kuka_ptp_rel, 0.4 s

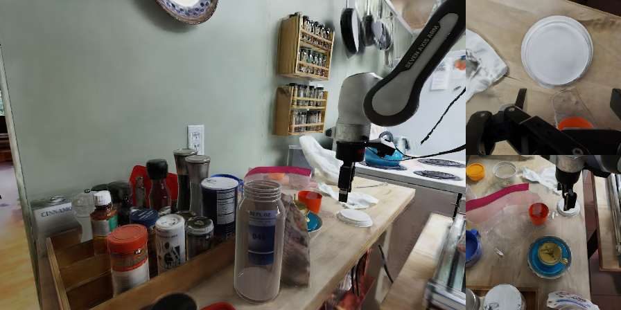R joints 1 -16 19 -169 12 154 -8, 309 91 66, -1 0 -100, -26 96 1, 87. Camera 64 763 315, 73 -65 -20, -67 -75 2

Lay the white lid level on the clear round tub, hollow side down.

PTP_REL {A1 -0.10, A2 0.29, A3 0.05, A4 -0.01, A5 -0.17, A6 0.13, A7 0.10}
GRIP(87.8)
